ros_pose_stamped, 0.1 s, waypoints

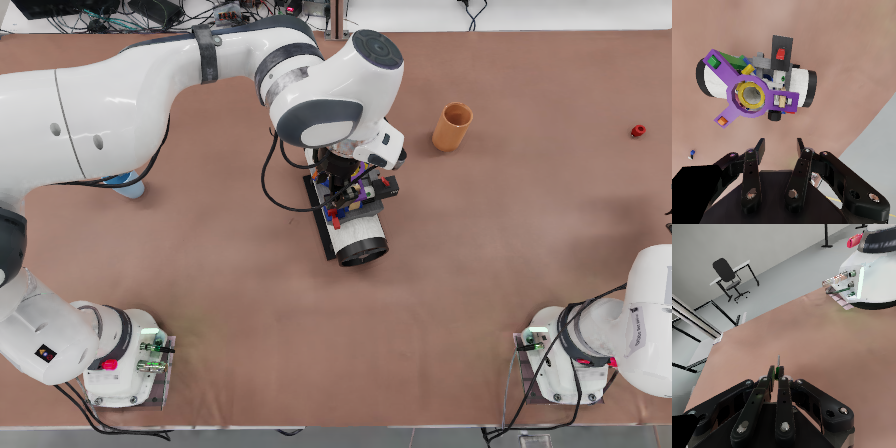R 175 -853 98, -77 -8 -64, 18 92 -34, 8. L 251 33 318, -8 19 -98, -91 -41 -1, 52. Camera -87 14 1038, 35 0 -94, -1 -100 0
right_pose: {position: {x: 0.1745, y: -0.8529, z: 0.0983}, orientation: {x: -0.158, y: -0.890, z: 0.118, w: 0.411}}
right_gripper: {position: 0.0082}
left_pose: {position: {x: 0.2515, y: 0.0329, z: 0.3183}, orientation: {x: -0.835, y: 0.540, z: 0.087, w: 0.060}}
left_gripper: {position: 0.0517}

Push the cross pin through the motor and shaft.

right_pose: {position: {x: 0.1777, y: -0.8535, z: 0.1129}, orientation: {x: -0.150, y: -0.887, z: 0.167, w: 0.403}}
right_gripper: {position: 0.0000}
left_pose: {position: {x: 0.2500, y: 0.0324, z: 0.3229}, orientation: {x: -0.837, y: 0.536, z: 0.085, w: 0.074}}
left_gripper: {position: 0.0524}
